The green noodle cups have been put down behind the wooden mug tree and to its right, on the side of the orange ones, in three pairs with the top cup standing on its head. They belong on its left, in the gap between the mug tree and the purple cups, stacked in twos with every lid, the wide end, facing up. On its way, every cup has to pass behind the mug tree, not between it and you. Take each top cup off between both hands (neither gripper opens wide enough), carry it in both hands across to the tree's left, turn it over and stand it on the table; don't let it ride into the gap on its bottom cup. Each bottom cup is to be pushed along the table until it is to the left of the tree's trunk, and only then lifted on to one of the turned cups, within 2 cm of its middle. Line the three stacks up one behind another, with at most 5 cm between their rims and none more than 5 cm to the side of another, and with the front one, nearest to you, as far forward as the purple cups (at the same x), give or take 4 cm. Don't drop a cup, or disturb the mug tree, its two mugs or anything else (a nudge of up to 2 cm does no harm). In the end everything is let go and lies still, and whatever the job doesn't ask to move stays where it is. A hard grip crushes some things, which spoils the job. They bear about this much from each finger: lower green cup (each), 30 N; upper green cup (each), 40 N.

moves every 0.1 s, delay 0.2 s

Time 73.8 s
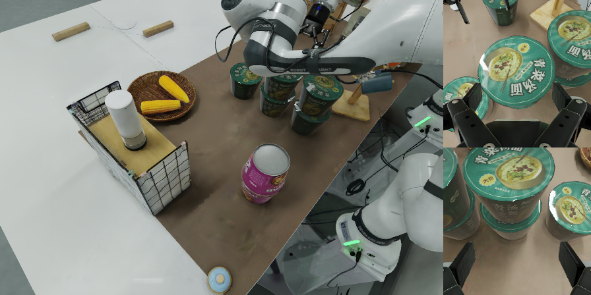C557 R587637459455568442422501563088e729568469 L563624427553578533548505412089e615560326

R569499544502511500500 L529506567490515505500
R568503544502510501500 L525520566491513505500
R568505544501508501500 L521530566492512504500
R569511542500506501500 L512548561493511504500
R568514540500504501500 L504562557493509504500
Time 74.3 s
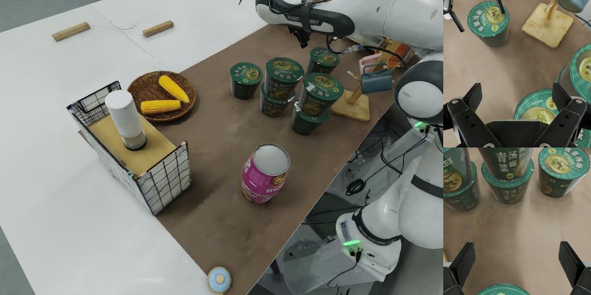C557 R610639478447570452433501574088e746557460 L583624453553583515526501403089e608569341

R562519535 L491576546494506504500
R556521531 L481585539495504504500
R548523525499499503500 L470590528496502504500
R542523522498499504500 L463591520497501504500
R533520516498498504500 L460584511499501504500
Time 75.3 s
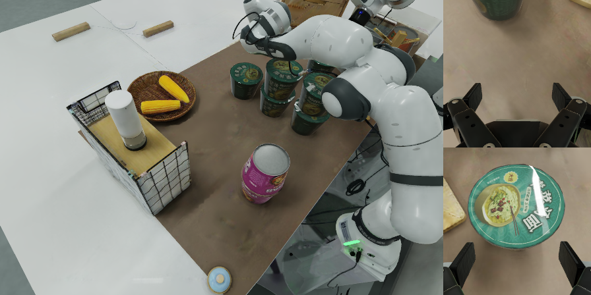C557 R643660500446572456438501578088e754555457 L582673472554584503514494401089e596596364

R496492500498498505500 L480510499499501506500
R495492500498498505500 L482508498499501506500
R495492500498498504500 L482509497499501506500
R495492500498498504500 L483510496498501505500
R496492500498498504500 L486509497499500504500
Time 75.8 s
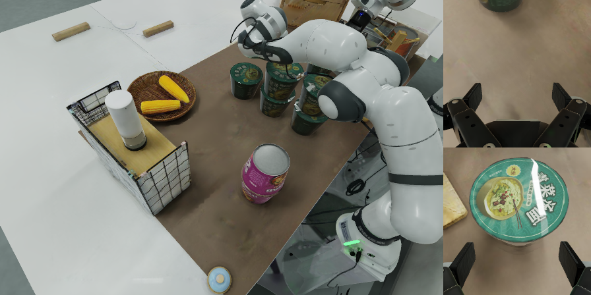C557 R644661500446572456437501578088e754555457 L579677473553585503514495401089e595599365

R496493501498499503500 L491507499
R497495502 L495504500
R497497501 L498502501
R498499501
hold
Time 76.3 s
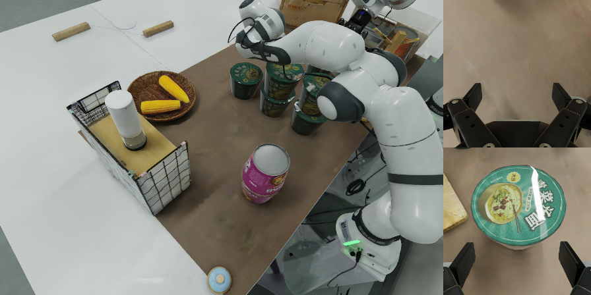C557 R644659500444569454436500577088e754555457 L576679472550586502514495401089e594600365

hold
hold
hold
hold
hold
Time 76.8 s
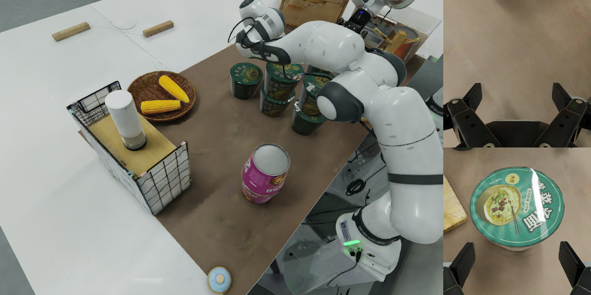C557 R643659500444569453436500577088e754555458 L576679472550586503514495401089e595600366

hold
R499509499
R499518499
R497535499
R496549499
R489552494
R483550487
R479534483
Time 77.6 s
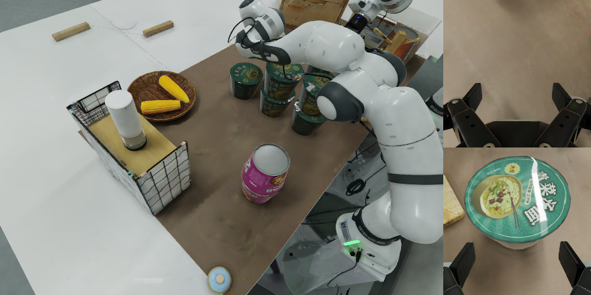C557 R643668500444568452436501576088e751556463 L576679472550587503514495401089e595600366

R477519483503501499500
R474507485503503500500
R470502487503505500500
R461502483500511501500
R453503478498517501500
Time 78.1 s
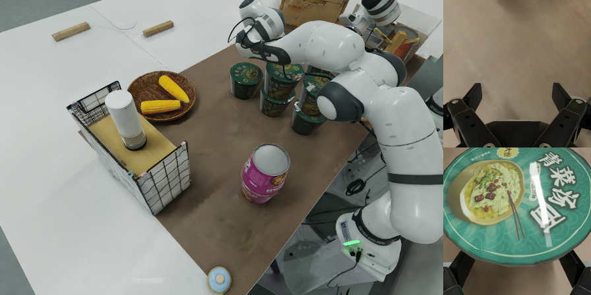C557 R635676493444567452436501577088e746559468 L576679472550587503514495401089e595600366

R444504474496522502500
R440505472495526502500
R438506472495526502500
R438507474495525502500
R443507479497520502500
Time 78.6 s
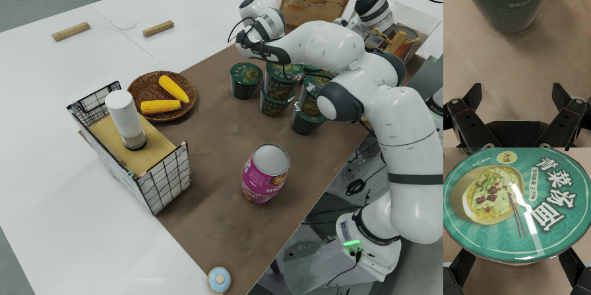C557 R618676485431562463454503589088e741561468 L576679472550587503514495401089e595600366

R447508484498516502500
R458509491499511501500
R467509496500507500500
R480508500501504499500
R489506502502503498500
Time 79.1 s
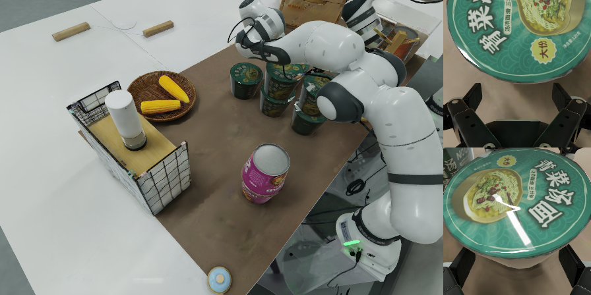C557 R598676475422557475475507597088e730567470 L575679472550587503514495401089e594600366

R496505502503502498500
R499504501503502498500
R500504501503501498500
R501504500503501498500
R501503500502501498500
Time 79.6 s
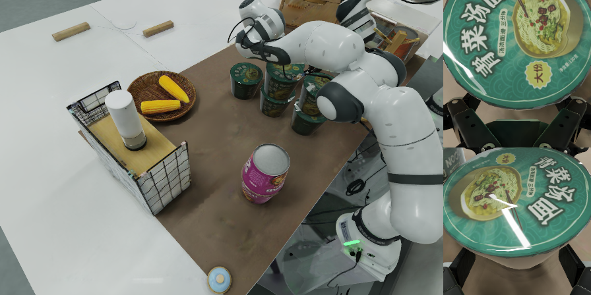C557 R595677476421557477476507597088e727570472 L575679472550586503514495401089e594600366

R501503500
hold
hold
hold
hold
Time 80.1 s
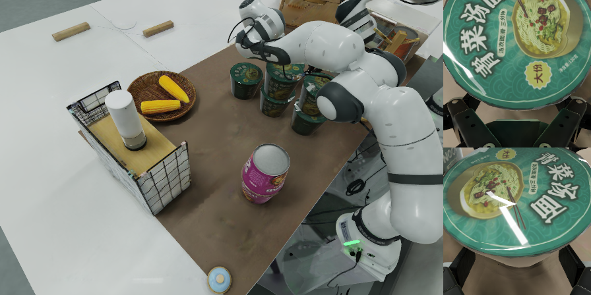C557 R595678476422559478477506597088e727570472 L575679472550586503514495401089e595600365

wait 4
R497499499 L504499500
R493499498 L507499501
R490499497 L510499501
R487500497 L513499502
R489499497 L512498502
R490498497 L511497502
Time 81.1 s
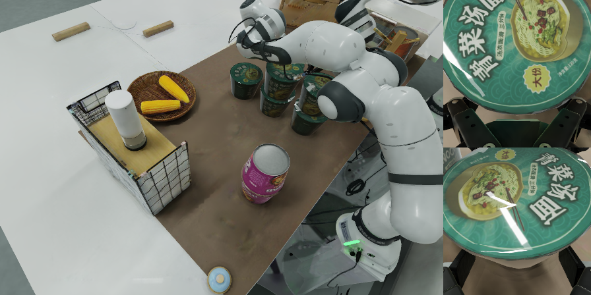C557 R594678476422559479478505597088e726570472 L576679472550587503514495401089e595599365

R491491497 L511490501
R492484497 L511484501
R493469496 L511469501
R495455495 L512456500
R496436493499497500500 L513440496498497497500
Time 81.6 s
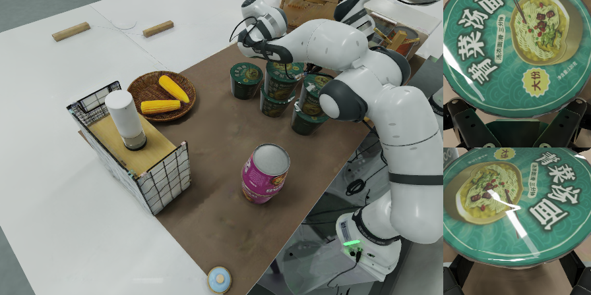C557 R593677476422559479478505597088e726570471 L576678473549587504514496401089e595597364

R497421492499494501500 L513428493498495496500
R490417489499488503500 L507425488498489494500
R483418487497482504500 L501426484499484493500
R467434485496479505500 L487441482499481491500
R453449484495478505500 L473456481500479491500
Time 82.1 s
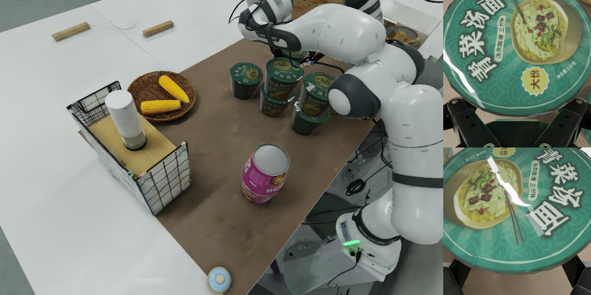C557 R587654475422557473469502595088e730566467 L572654471547588511524499403089e596590359

R440469481495479506500 L460474480500480492500
R430484480494480506500 L451485480501481492500
R424496477494481505500 L446492479502483493500
R421502476493482505500 L443495479502484494500
R422505471493484505500 L444497476503485494500
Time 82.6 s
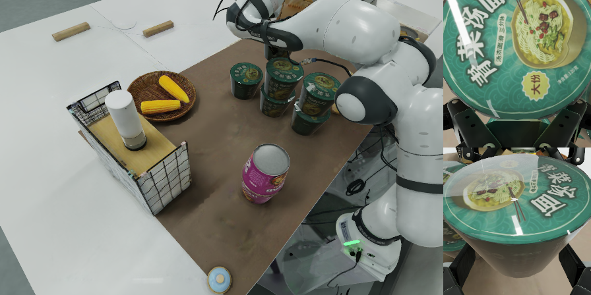C557 R571639471426550455448501586088e725571470 L557642463549584523545498411089e594584351

R425506467493485506500 L446499474504486494500
R439513468494489504500 L458508477503490495500
R452520471495493502500 L470516481503493496500
R470522481497496500500 L486520492503497498500
R483519489498497499500 L497521502
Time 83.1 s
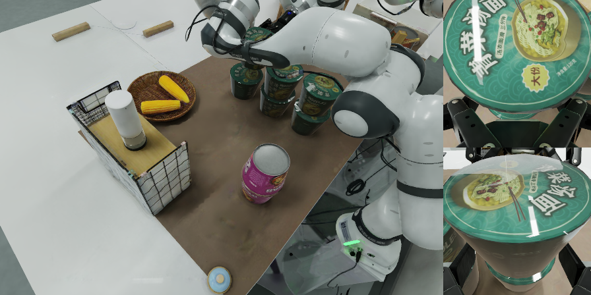C557 R545642458432540439434500575088e705594474 L533643448548581534561497421089e587584343

R492510495498498498500 L505514508
R497501498499498498500 L509506511502502499500
R499496497 L510501511502503499500
R500494496 L510499510502503498500
R500495496 L511499510502503498500
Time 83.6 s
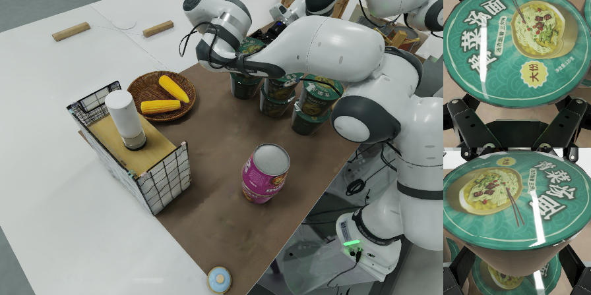C557 R541648457432539438433501574088e699603473 L530648446547581536564498423089e586584341

R500496496 L511499509502503498500
R500497496 L511499509501503498500
R500498496 L510500508501503498500
R499499495 L510500508501503499500
R499500495 L509500507
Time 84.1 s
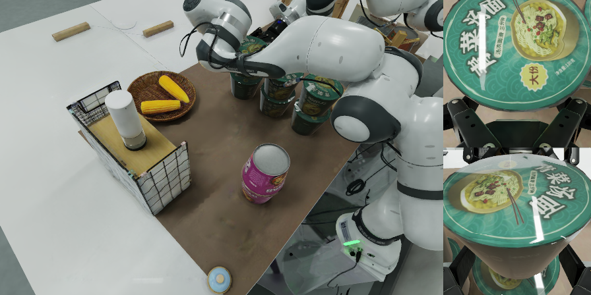C557 R541647457433540437432501573088e699603473 L530648446547580537563498422089e586584341

R499500495 L509500507
R499500495 L509500507
R499500495 L509500507
R499500495 L509500507
R499500495 L509500507
R499500495 L509500507
R499500495 L509500507
R499500495 L509500507
R500504496 L510504508
R500508496 L511508508
R501513496 L511513508
R501516496 L511516508
R501516496 L511516508
R500515497 L511515508
R500511497 L510510508
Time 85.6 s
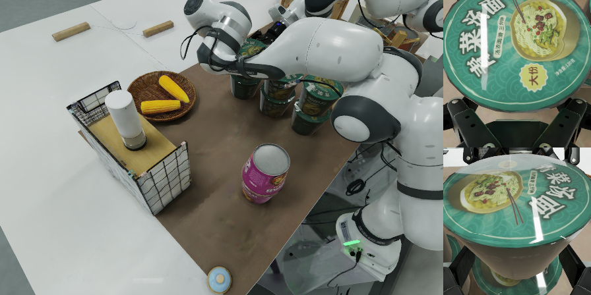C557 R542650457434541437432502573088e699604473 L530651446547581536563499422089e586584341

R500507497 L510507508
R505505502 L504504504
R510504507 L499503499
R519501515 L489500492
R527499522 L480497485
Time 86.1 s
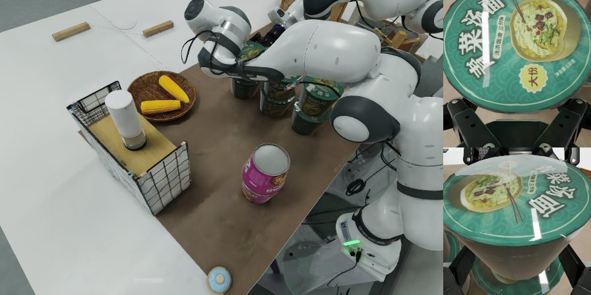C557 R542652457434541437432503573088e699605474 L531654446547580537563499422089e586584341

R533485526 L474483479
R537471525 L469469476500500499500
R536458518 L472457476500498499500
R536451510 L477450476
R534464506 L484462477
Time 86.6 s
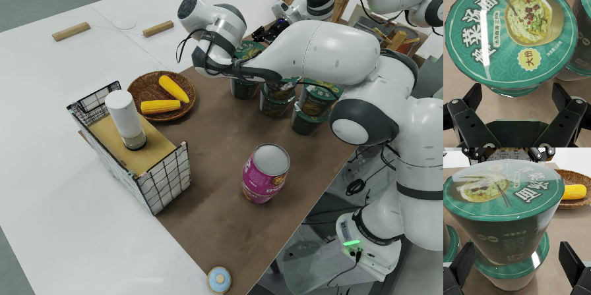C557 R546646466432538438433501574088e703600478 L526647441548580536561499421089e585585340

R533480506500499497500 L489474478498500499500
R528497503499499496500 L492486483
R524506501499499496500 L493494488
R520508499499499496500 L492498491
R517506498499499497500 L492499492
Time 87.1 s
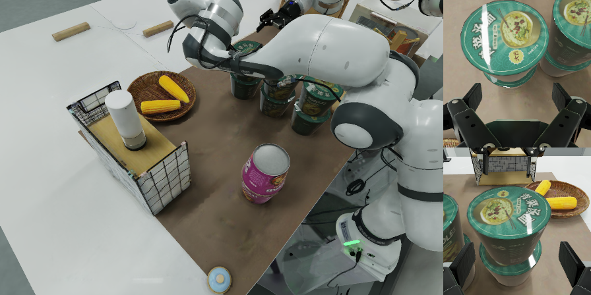C557 R551635469432539438432500574088e708592479 L524637436549579537561499420089e584584338

R516504498 L492499493
R516503498 L492499493
R516504497 L492499494
R514507495 L493500496
R510510494 L495502498
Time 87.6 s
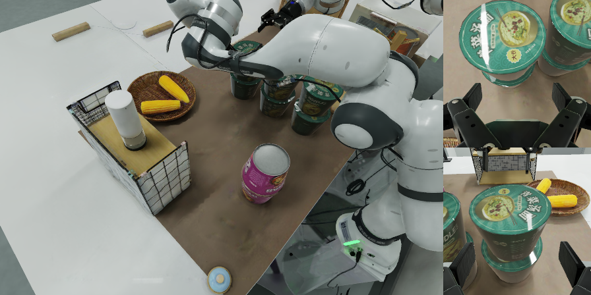C557 R552634470432539438433501574088e709591480 L524637435549579536561498420089e584584338

R505511493 L497503500
R501509495 L498503501
R499505498 L499502501
R497501501
R496498502
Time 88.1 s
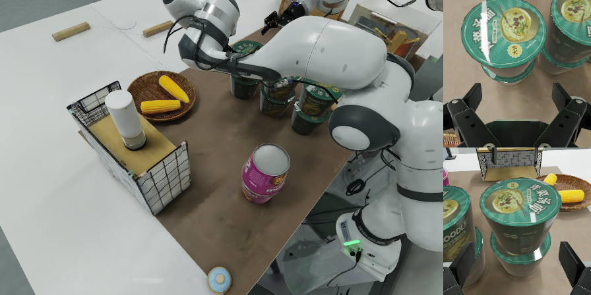C557 R556636468434540436432503573088e712588480 L522637434550579536562497421089e583585338

R496498502
R496498502
R496498502
R496498502
R496498502
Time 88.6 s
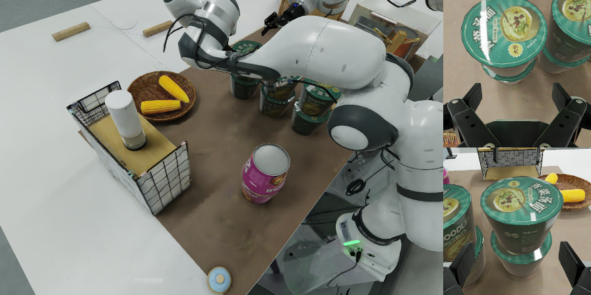C557 R556636468434540436431502573088e712588480 L522637434549580535561497421089e583585338

R497499501
R497500501
R497501500
R498502500
R498502500
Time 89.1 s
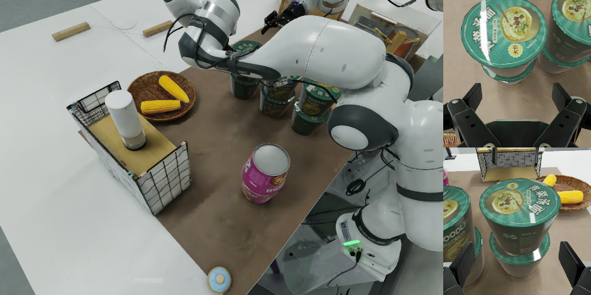C557 R556636469434540437431502573088e712588480 L522637434549580535561497421089e583585338

R498502500
R498502500
R498501500
hold
hold
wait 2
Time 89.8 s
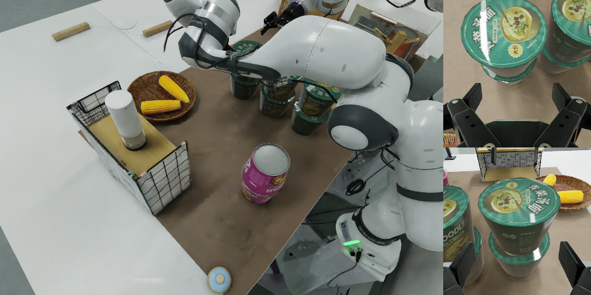C557 R556636469434540436432502573088e711589480 L522637434549580535561497421089e583585338

hold
hold
hold
hold
hold
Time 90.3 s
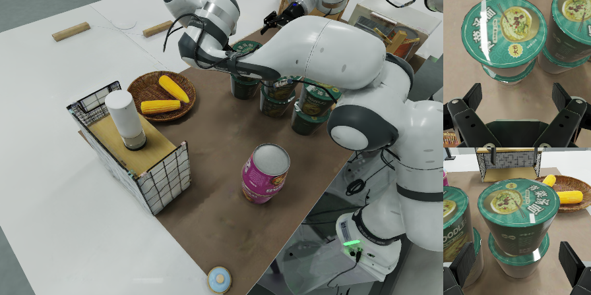C557 R555636469434540437432502573088e711589480 L522637434549580536561497421089e583585338

done
